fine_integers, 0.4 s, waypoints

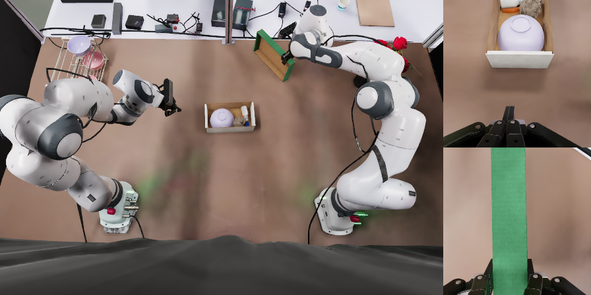R 732 -312 139, 10 10 -99, 62 -78 -2, 40. L 423 253 131, 4 -53 -85, -100 -8 0, 0. Camera -147 4 1219, 32 2 -95, 3 -100 -1
73173,-31228,13889,-29036,-10054,-1923,3970,42285,25316,13056,19907,-18328,5729,13

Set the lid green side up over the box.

73850,-31170,13459,-29243,-9998,-1997,17,42285,25321,13062,19919,-18338,5731,0
